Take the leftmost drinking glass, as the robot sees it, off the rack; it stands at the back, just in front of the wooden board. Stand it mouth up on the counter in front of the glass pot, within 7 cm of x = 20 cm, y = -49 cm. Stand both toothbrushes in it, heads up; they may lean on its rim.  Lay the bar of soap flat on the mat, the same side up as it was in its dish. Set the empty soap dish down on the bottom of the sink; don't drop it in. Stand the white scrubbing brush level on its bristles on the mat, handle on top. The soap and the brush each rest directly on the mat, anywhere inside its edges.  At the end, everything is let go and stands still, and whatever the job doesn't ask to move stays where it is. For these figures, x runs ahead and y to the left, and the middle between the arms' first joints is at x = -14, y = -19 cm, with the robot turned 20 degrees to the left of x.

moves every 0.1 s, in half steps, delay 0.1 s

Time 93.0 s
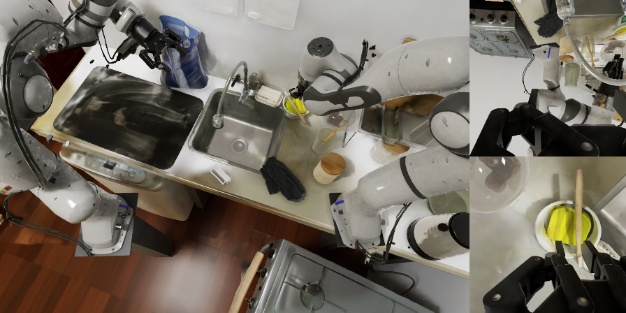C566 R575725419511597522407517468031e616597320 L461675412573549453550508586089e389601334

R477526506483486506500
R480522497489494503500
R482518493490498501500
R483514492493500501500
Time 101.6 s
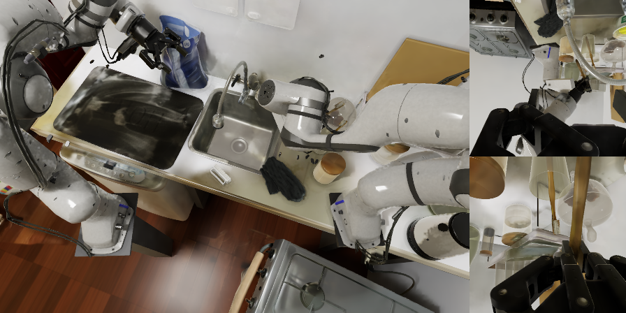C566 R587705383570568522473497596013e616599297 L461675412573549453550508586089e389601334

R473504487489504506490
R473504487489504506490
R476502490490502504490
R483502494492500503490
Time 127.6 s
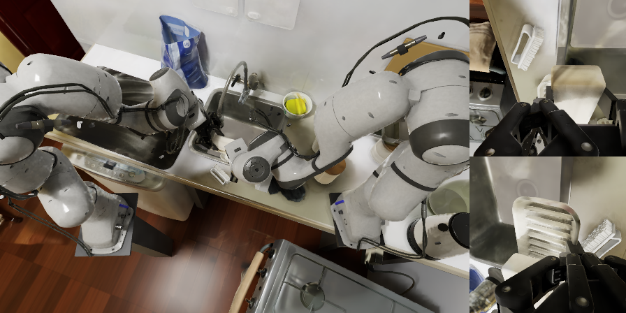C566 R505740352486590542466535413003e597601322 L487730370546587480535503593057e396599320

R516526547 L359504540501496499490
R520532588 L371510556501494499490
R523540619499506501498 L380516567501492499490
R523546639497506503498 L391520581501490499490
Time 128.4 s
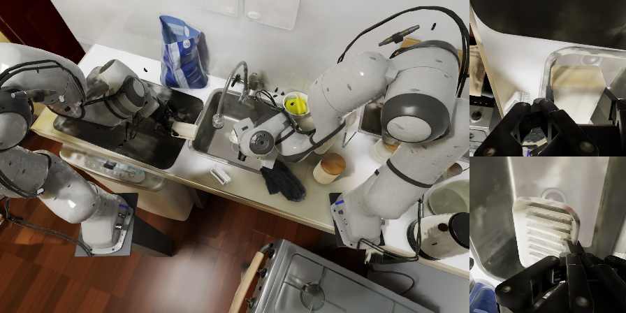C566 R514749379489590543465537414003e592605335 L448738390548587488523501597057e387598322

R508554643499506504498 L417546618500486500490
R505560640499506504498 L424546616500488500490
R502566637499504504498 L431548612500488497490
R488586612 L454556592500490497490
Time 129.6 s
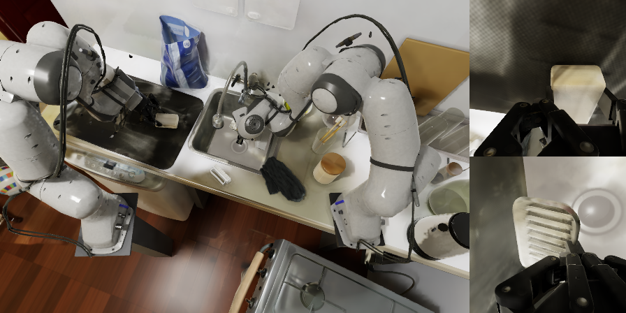C566 R513787412490591541463535414003e574636365 L426759413548587494511501599057e397607348

R452600523504504501498 L516500518
R459584521504504501498 L514500517
R466572520504504501498 L516500516
R473554518504504504498 L513502513
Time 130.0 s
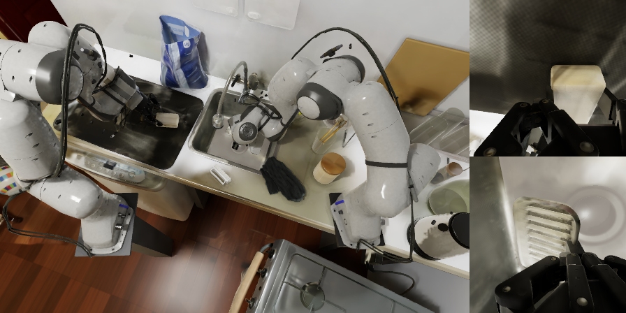C566 R508802413490591541464535414003e569648369 L426759414549587494511500599057e398608349

R477540517504504504498 L509502508
R482524516504504504498 L503504506
R484512516
R489508511
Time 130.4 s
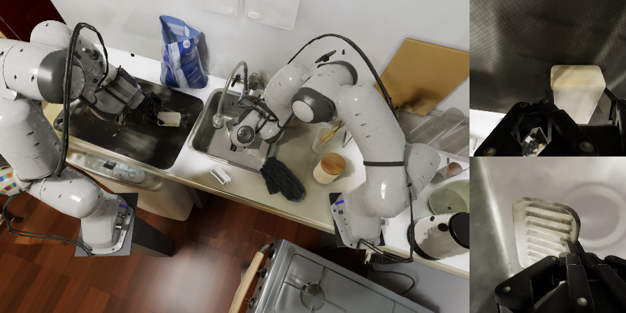C566 R506807414490590541463535414003e567654370 L428759415549587495511500599057e398608350

R492508509
R493508507
R493508507
R494506506
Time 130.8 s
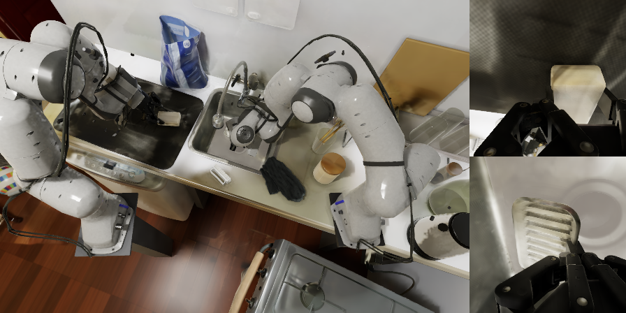C566 R505807414489590542462535414003e567654371 L428759416550587495511500599057e398608350

R496506504
R499504501
hold
hold
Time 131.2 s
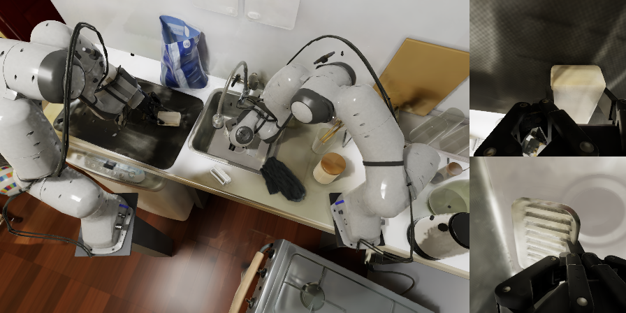C566 R505807415489590543461536415003e567655371 L428759416550587495511500599057e398608350

hold
hold
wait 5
R501504499499500499518 L500500497500500500522
R501504499499500499518 L500500497500500500522
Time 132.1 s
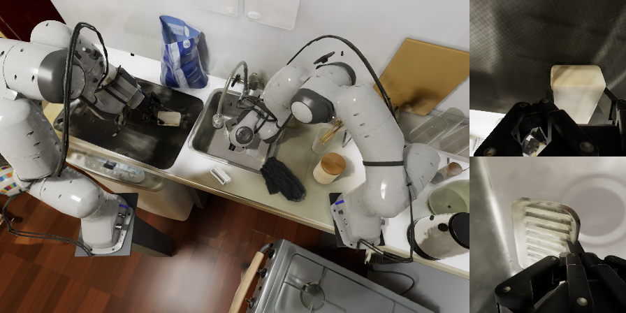C566 R505808415489590543461536415004e567655371 L428759416550587495511500599057e398608350

R501502499499500499516 L500500497500500500522
R500498503500500500506 L499500499500500500514
R501496504 L500498500500500500505
R501496504 L500496500
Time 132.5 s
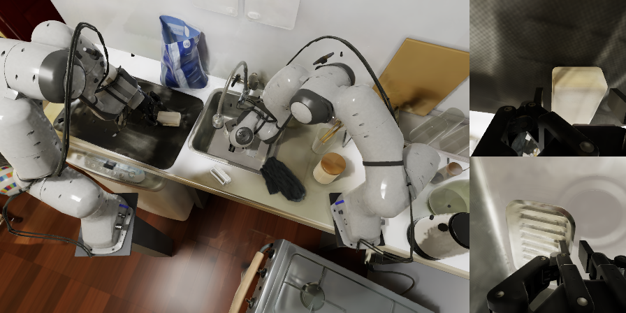C566 R505809414489590543461536415021e567656371 L427759415549587494511500599080e398608350

R501496504 L500496500
R501496504 L500496500
R501496504 L500496500
R501496504 L500496500
R500496503 L500496500
R501496501 L500496500
R503478492 L500478500
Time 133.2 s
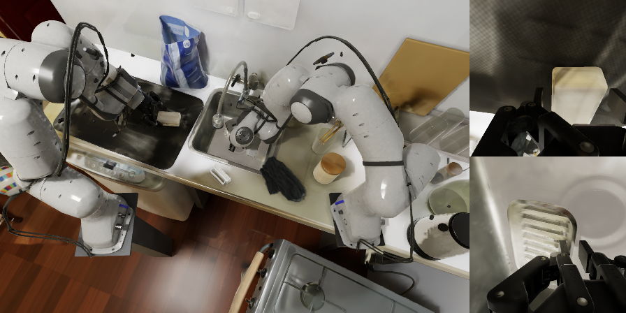C566 R505808415489590543461536415021e567656371 L427759415549587494511500599080e398608350

R503460483 L500460500
R515420482 L503424497501504501500
R528380480 L504396490501508504500
R542344480 L517388474507528516495
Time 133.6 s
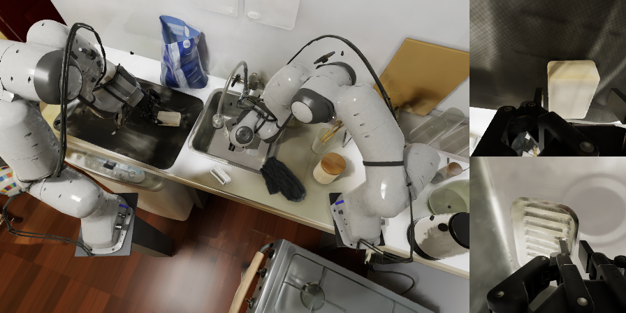C566 R505806415489589543461536415021e568653370 L428755417549587495513498599080e397607347

R557322483 L531394460513548527495
R566314476 L542412449517562534492
R573314469 L547432448521566538500
R572320447 L545446449523568540491
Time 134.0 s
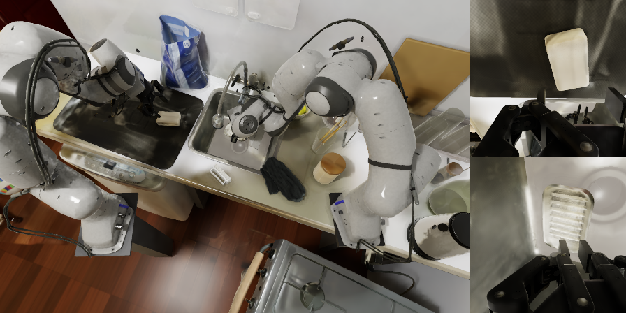C566 R508785417489589544460537416021e574637365 L431741414536593491537495593072e392601335

R566324430496500496500 L541454453526570542500
R551342395491502494500 L538458459526568540493
R539360370490504493500 L538460465526564537500
R529382349489506492500 L530466470521552530500
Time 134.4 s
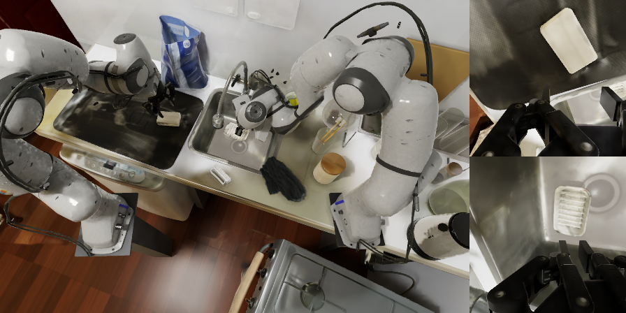C566 R512763410489590541459534415021e584619355 L438734408514599493569496572063e390599327

R526400340489506489500 L520472474517540525500
R516412339486510489500 L507482482509524517500
R508420344483512486500 L497488486506512511500
R485434356476520485512 L493494490501506507500
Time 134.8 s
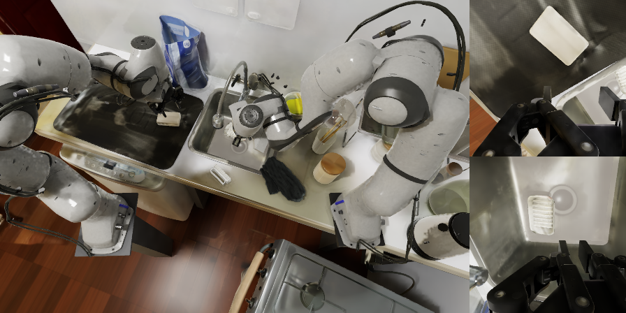C566 R510750388494594534455527415021e590608342 L442731405503600500583498556062e389598323

R463446364467524482512 L493496490500502506500
R433468383459532479522 L494496492
R404484401450536479513 L494494492
R382504420446538478525 L496494493
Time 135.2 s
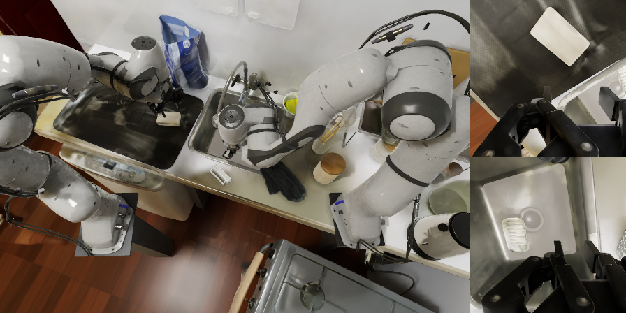C566 R505742368506598517445518418038e591606336 L442731405502600500583499555062e389598322

R371522431442538479516 L500494494
R387530447450532482518 L501496496
R405532459459526485512
R438522472472516489500
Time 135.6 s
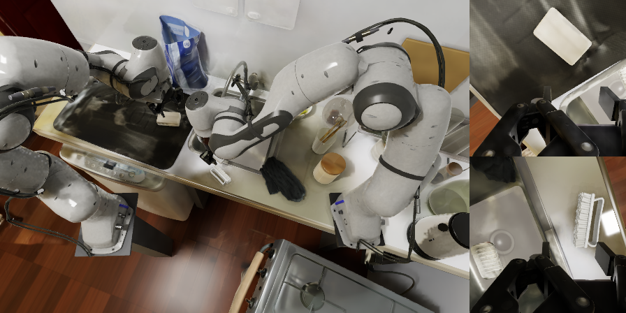C566 R490743359515598491432504427062e581615345 L441730404500600500584500555062e389598322

R462510479484510493500
R479498485493506496500e479516501
R489488486
R496484487
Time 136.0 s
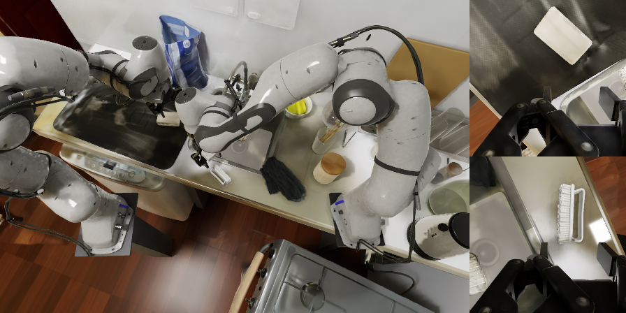C566 R484747357517597481429499430064e575622351 L441730404500600500583500555062e389598321

R499486493
R503490497
R504492501
R506494503
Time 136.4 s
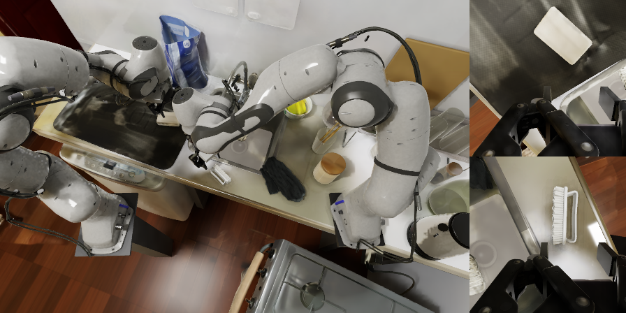C566 R483745355518596480428499430064e574622350 L441730404500600500583500555062e389598321

R506496503
R504496501
R504498499
R504500499
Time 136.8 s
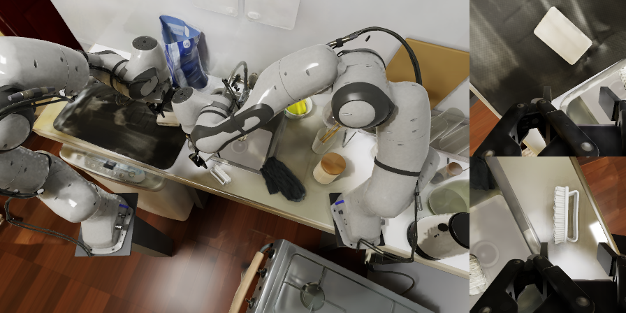C566 R483745356518597481428500431064e574622349 L441730404500600500583500555062e389598321

R504502499
R504504499
R504504499
R504502499
hold
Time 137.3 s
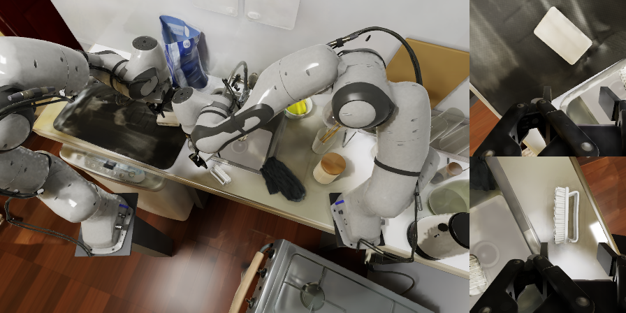C566 R483745356518596481428500431064e574622349 L441730404500600500583500555062e389598321

hold
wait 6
R501518496
R506532491
R510554487
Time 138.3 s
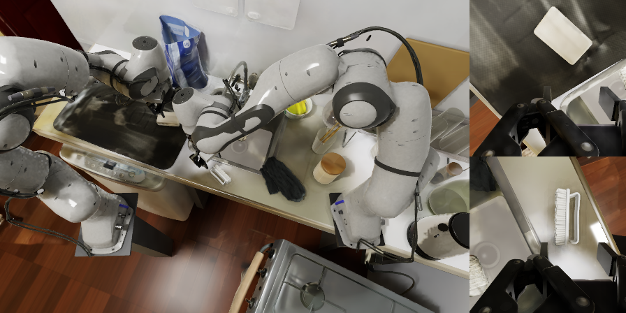C566 R484745356518596481428500431064e574621349 L441730404500600500583500555062e389598321

R511564486
R507560487
R503558489
R497552492
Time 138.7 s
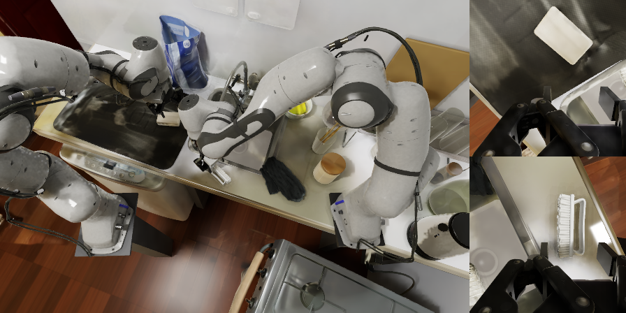C566 R487752354518596480427499431064e574622350 L441730404500600500583500555062e389598322

R494546494
R493542496
R493538499
R493536499
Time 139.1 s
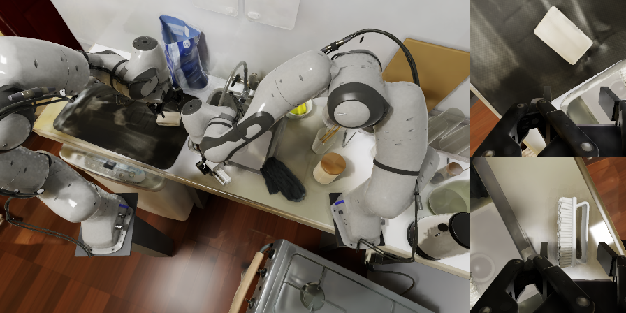C566 R488757352518596479427499432064e573624350 L441730404500600500583500555062e389598322

R494534500
R492530500
R492530500
R492530500
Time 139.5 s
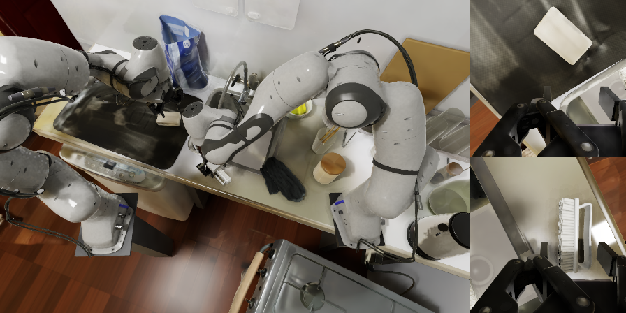C566 R488759352518596479427499432064e572625351 L442730404500600500583500555062e389598322

R492528500
R492524500
R490520501
R489516503
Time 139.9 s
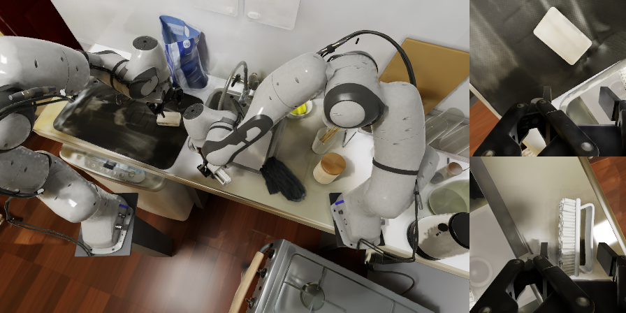C566 R489761351518596479427499432064e571625351 L442730404500600500583500555062e389598322

R489516503
R490514501503498500460
R490510501501498499460
R492506503500500500460
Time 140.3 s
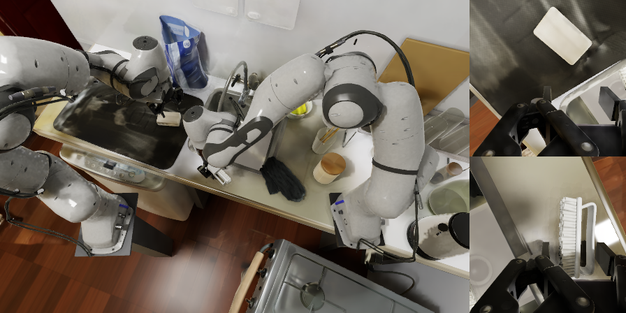C566 R489762351518597481428500431056e571626351 L442730404500600500583500555062e389598322

R490502504500500500460
R496498504500500500460
R499498501499500499466
R503498500499500499466
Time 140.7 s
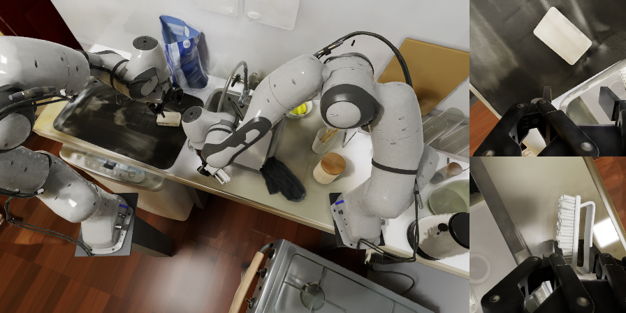C566 R487763352518597481428500431034e570627352 L442730404500600500583500555062e389598322

R504498499500500497466
R504498499
R504498499
R504498499
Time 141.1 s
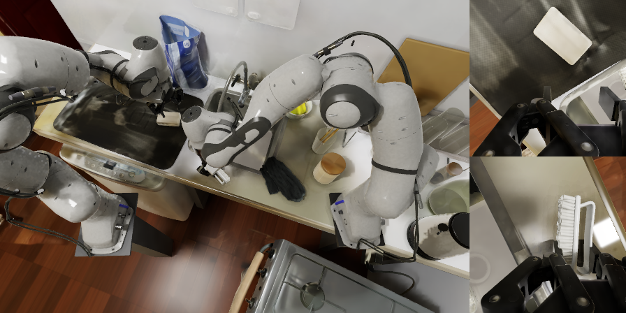C566 R487763352518597481428500431034e570627352 L442730404500600500583500555062e389598322

hold
hold
hold
hold
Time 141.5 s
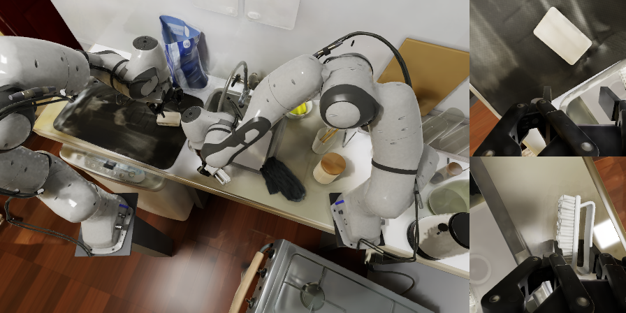C566 R487763352519596481428501431034e570627352 L442730404500600500584500555062e389598321

hold
R500478500 L511502480503500500500
R500458500 L521502459504500499500
R504428490489504514490 L541502419510500496500
R510404476479508527490 L553502384513498493500
R520402460465510541490 L560498357516498493500
R534414457461512551490 L557494346517498491500
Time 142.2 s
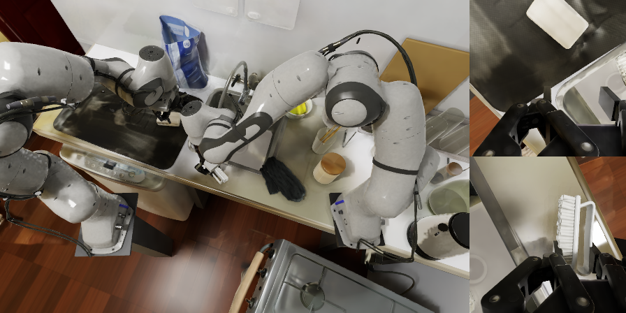C566 R485756350513596475426492433034e574624352 L449731396502600503584497554062e389598319

R547434459459514555490 L553490344520498491500
R551448457461516557490 L549488349520498491500
R551458457465516558490 L546486351521498490500
R547464459468516558490 L546482354521498490500
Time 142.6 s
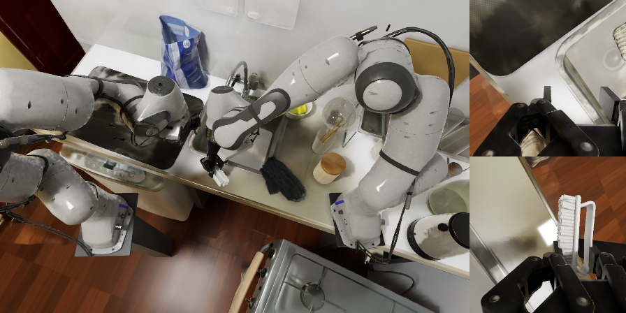C566 R486745343486587453428458445034e588617356 L461732374505599510584490554062e385597309

R544468462470518558490 L545478358523498489500
R539472460469518559490 L545474361523498489500
R532476462469518559490 L543468366525496489500
R524476462468518561490e635614640 L545462370525496489500
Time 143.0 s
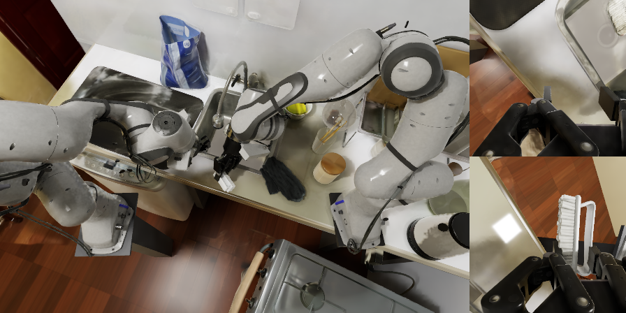C566 R492740336461570441439432460034e603617364 L472729352510598519583481552062e380598299

R514474469470518552490e618622625 L543454374527496487500
R506472475475516545490 L542448378528496489500
R500476486486512531490 L545442384528496489500
R497478494494510520490 L548436387530496490500
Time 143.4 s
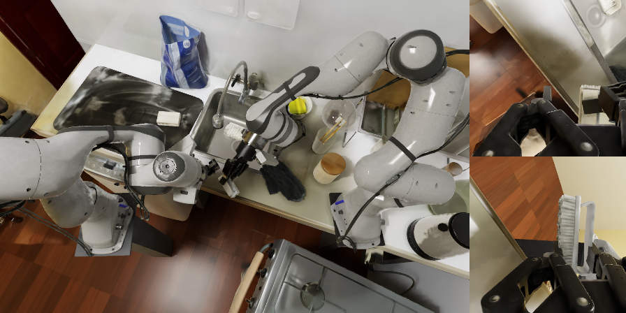C566 R495739332444550435454415475034e616630379 L481725331517594529582470550062e376600290

R497482500500508511490 L561456411532496490500
R501484501504506507490 L575478433534496489500
R504488504507504504490 L566502473530494490500
R507490507508504503490 L558518501523494494500
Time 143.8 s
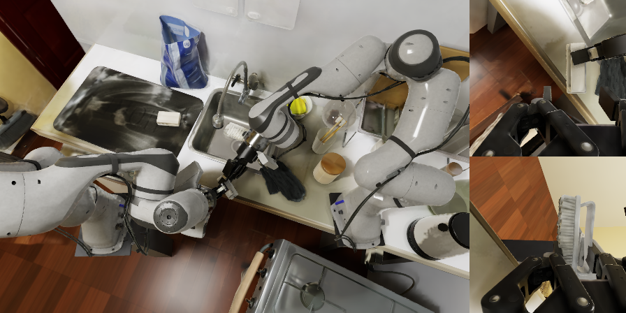C566 R493737330439544434458412479034e620637384 L491719315524588542579458544062e375603282

R510494507507504501490 L538518513511494497500
R511498506 L524512513504496499500
R511502503 L511506508
R507504501 L506502506
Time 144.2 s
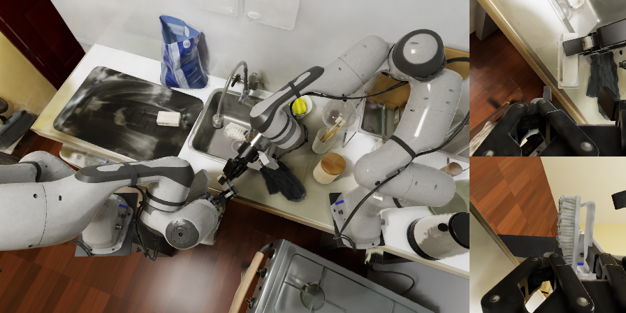C566 R494736331437545436459411478034e622637384 L497722316524585548578454542062e382604278

R503502500 L503500503
R499502501 L503498503
L501498504
L501498504
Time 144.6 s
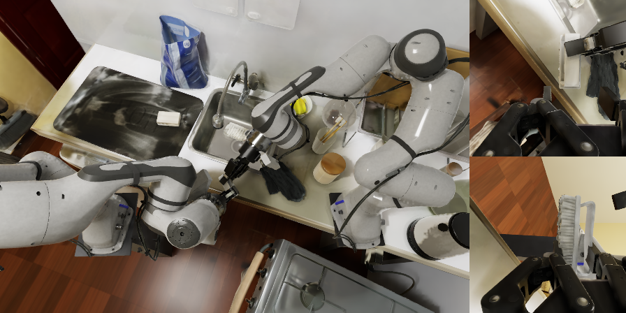C566 R495736331437545437459412477034e623636384 L497722316524584548578454543062e383604279

L501498504
hold
hold
R497500497
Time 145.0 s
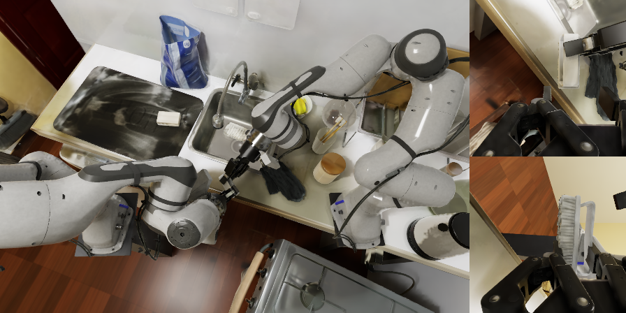C566 R495736331438546437459412477034e623636383 L497722316524584548577453543062e384604279

R497500497
R497500497
hold
hold
hold
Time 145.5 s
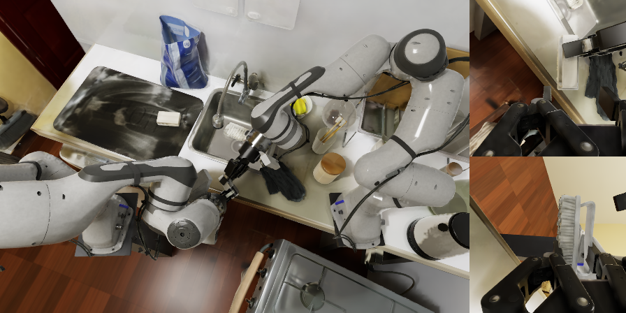C566 R495736331438546437459412476034e622636383 L497722316524584548577453543062e384604279

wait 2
L504518513
L509536523503500500500
L514552531
L514556528
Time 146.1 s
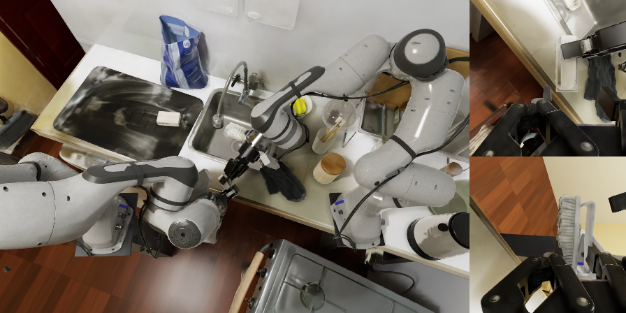C566 R495736331438546437459412477034e622636383 L498724318525583550577452541062e386604278

L514552523
L514542517
L514532511
L511526508
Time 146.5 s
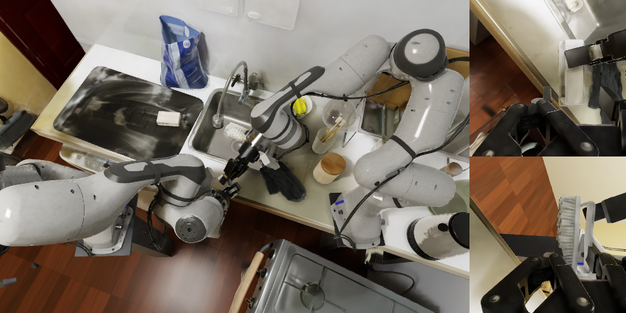C566 R494736331438546437459412477034e622636383 L499731323524583551578452541062e395605278

L511520506
L508516503
L508514503
L509514506
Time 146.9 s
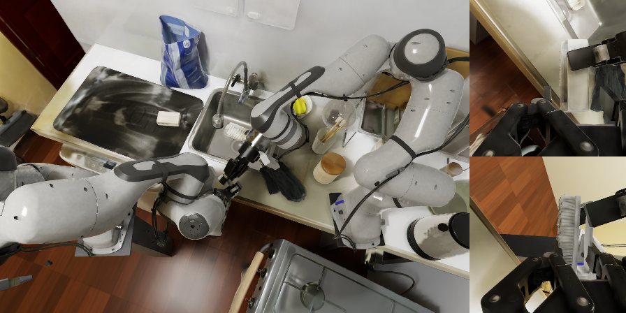C566 R495736331438546436459412477034e622636383 L500734324524583550578453542062e399606278

L509514506
L509510506
L506504503
L506500500
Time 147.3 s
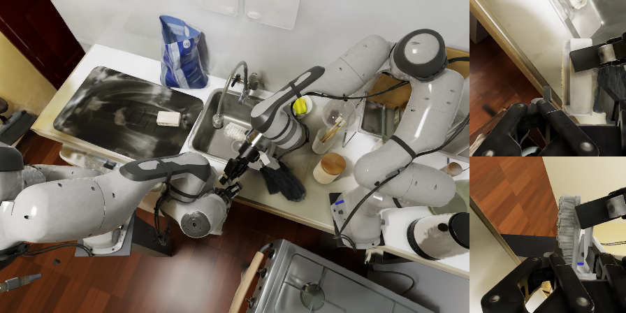C566 R495736331438546436459412477034e622636383 L501737325523584550578453542062e401606278

L506498500
L504498499500500500460
L506498500500500500460
L503498500500500500460
